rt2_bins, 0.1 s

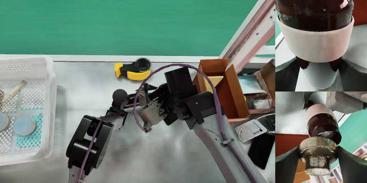R 406 -140 194, 43 17 -89, 74 50 46, 68. L 467 -126 64, 12 -99 7, -94 -14 -31, 65. Camera 149 0 786, 43 -3 -90, -6 -100 0

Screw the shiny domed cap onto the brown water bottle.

0 130 129 126 128 128 128 175 128 128 128 128 127 128 185
